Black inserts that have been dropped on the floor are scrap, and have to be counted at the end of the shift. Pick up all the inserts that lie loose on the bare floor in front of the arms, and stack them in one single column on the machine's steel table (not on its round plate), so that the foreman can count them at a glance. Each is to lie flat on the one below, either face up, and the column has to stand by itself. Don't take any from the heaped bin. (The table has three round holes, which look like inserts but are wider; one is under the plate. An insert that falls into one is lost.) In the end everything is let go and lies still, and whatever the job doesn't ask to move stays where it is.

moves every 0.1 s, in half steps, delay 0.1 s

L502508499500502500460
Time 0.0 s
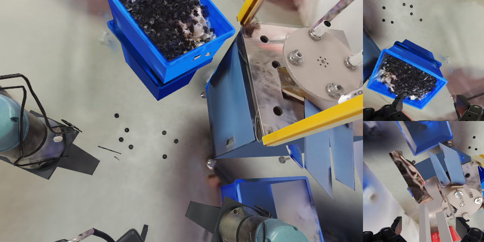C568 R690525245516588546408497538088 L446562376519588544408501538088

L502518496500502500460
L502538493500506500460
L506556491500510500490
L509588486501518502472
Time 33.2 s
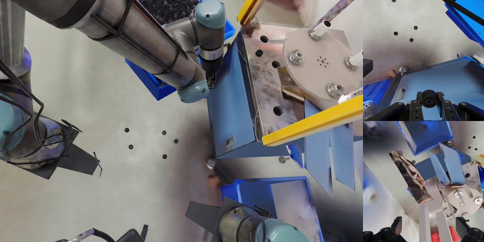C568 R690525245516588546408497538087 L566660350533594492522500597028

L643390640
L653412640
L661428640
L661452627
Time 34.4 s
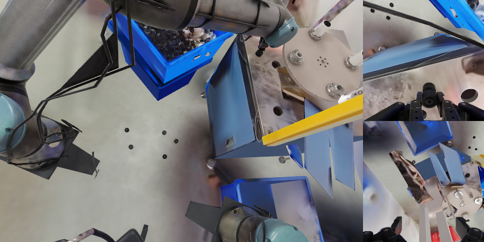C568 R690525245516588546408497538087 L613646383533594493521500598028

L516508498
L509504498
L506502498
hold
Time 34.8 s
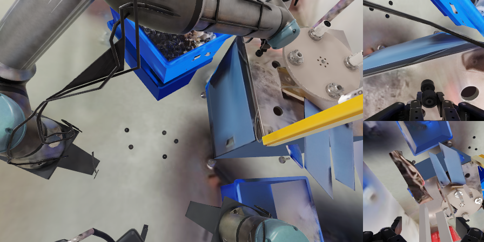C568 R690525245516588546408497538087 L614647383533594493521500598028

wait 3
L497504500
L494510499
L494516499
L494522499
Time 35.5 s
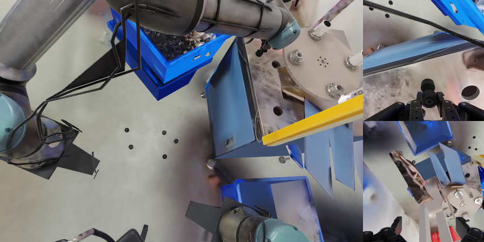C568 R690525245516588546408497538087 L615648383533594493521500598028

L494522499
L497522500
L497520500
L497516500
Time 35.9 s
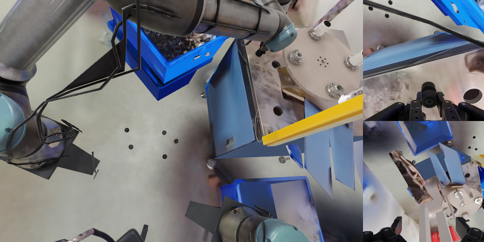C568 R690525245516588546408497538087 L614650383533594493521500598028

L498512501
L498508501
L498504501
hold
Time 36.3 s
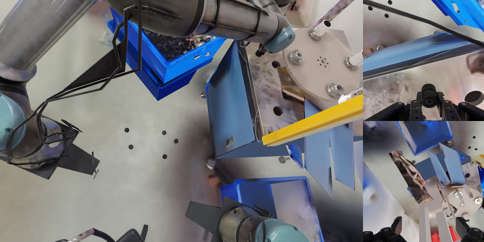C568 R690525245516588546408497538087 L614651383533594493521500598028

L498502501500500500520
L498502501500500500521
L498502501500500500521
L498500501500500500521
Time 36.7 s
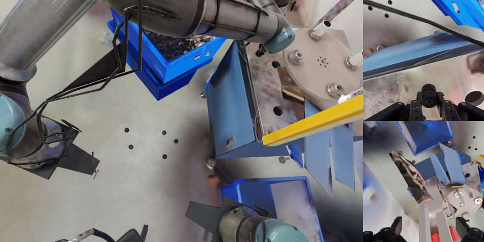C568 R690525245516588546408497538087 L614652383533594493521500598031

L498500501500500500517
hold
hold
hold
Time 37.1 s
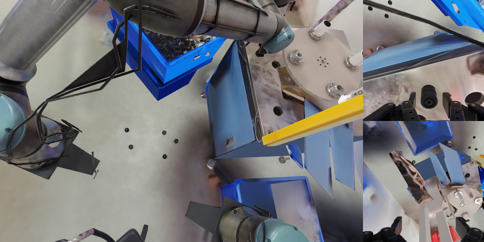C568 R690525245516588546408497538087 L614652383533594493521500598048

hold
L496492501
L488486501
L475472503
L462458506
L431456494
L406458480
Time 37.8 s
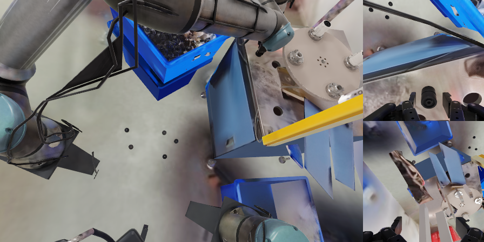C568 R690525245516588546408497538087 L610649384533594493521500598048

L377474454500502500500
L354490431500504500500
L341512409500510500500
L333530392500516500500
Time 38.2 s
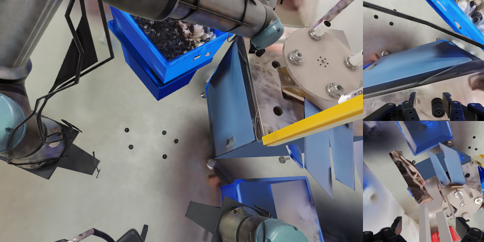C568 R690525245516588546408497538087 L598646379533594492521500598048

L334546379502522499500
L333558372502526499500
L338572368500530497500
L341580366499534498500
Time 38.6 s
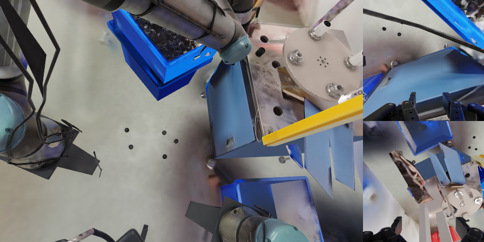C568 R690525245516588546408497538087 L578651366532594490529500596048

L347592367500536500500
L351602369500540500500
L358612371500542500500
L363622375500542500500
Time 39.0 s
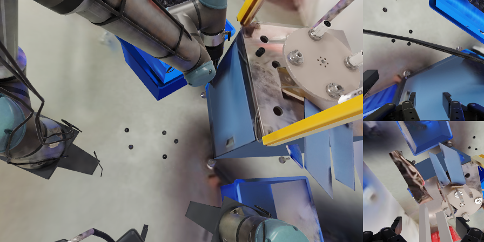C568 R690525245516588546408497538087 L557664348530594485545500589048

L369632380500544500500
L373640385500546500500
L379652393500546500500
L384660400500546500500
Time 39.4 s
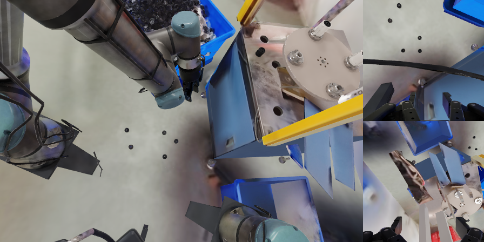C568 R690525245516588546408497538087 L542680334527594479560500580048

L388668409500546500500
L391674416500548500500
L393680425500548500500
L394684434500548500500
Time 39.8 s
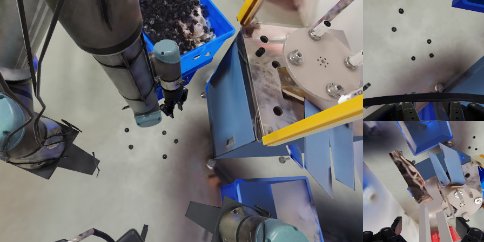C568 R690525245516588546408497538087 L530697324523594475573500568048

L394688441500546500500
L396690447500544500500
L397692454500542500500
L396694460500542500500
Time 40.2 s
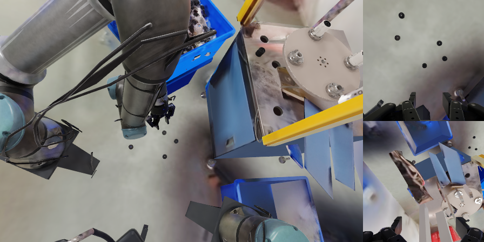C568 R690525245516588546408497538087 L518720317518594471585500553048

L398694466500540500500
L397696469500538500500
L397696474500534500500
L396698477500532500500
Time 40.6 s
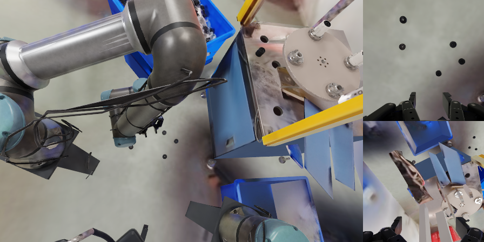C568 R690525245516588546408497538087 L504746313512594468593500536048

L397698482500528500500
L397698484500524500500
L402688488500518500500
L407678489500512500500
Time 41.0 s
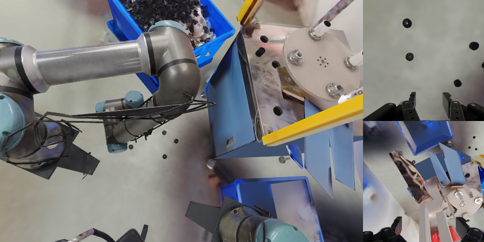C568 R690525245516588546408497538087 L492770311509594467597500526048

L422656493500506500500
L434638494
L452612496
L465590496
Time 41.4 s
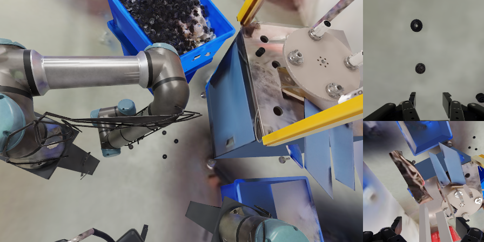C568 R690525245516588546408497538087 L483788310508594467597500523048

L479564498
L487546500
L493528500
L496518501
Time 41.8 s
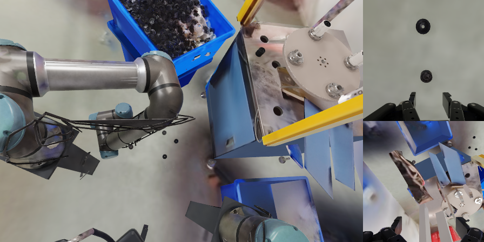C568 R690525245516588546408497538087 L481795309508594467597500523048

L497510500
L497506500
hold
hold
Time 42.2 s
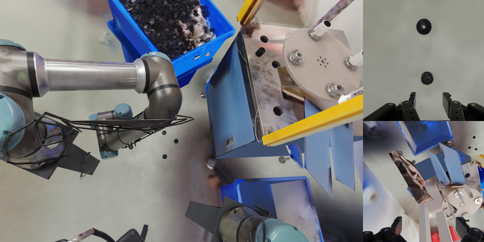C568 R690525245516588546408497538087 L480797309508594467597500523048

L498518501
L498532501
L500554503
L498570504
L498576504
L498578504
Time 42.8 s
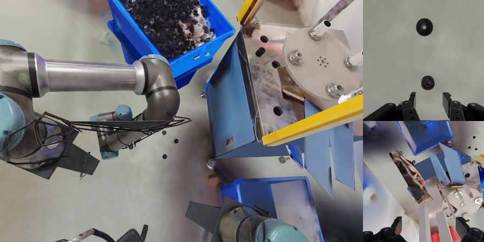C568 R690525245516588546408497538087 L480802310508594467597500523048

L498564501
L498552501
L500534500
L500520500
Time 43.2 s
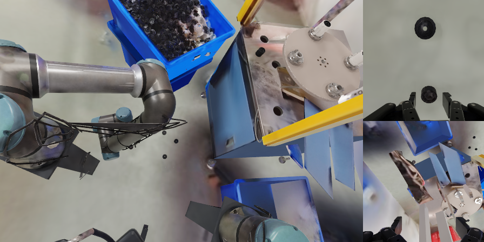C568 R690525245516588546408497538087 L480811310508594467597500523048

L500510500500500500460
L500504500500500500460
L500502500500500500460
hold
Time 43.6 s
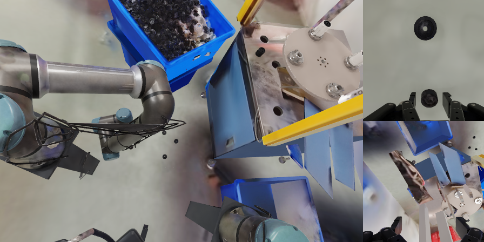C568 R690525245516588546408497538087 L480812310508594467597500523037

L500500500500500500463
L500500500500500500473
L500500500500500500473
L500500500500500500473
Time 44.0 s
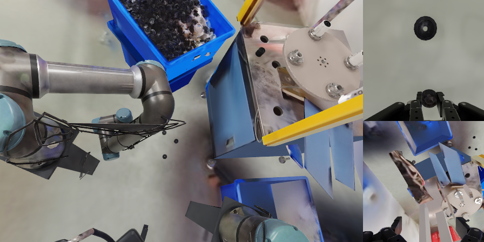C568 R690525245516588546408497538087 L480812310508594467597500523028

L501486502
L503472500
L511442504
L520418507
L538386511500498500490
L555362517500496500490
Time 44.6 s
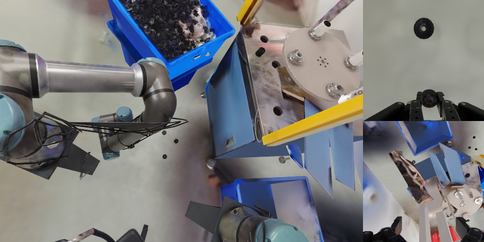C568 R690525245516588546408497538087 L481806310508594467597500523028

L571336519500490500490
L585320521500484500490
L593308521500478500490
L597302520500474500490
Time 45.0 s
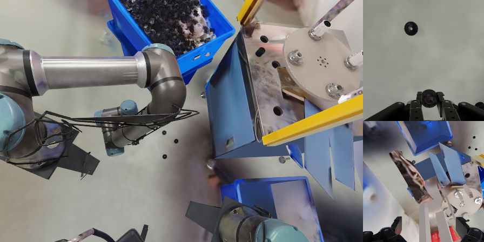C568 R690525245516588546408497538087 L490785313509594467596500528028

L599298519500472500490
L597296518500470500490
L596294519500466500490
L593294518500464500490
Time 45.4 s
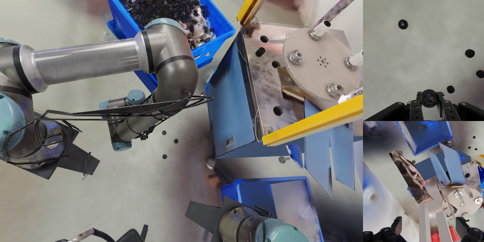C568 R690525245516588546408497538087 L501764315513594468593500537028

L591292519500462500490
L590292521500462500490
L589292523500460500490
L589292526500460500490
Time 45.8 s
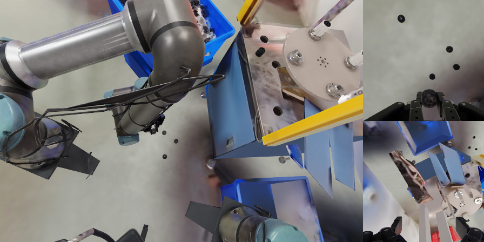C568 R690525245516588546408497538087 L512740318518594471586500551028

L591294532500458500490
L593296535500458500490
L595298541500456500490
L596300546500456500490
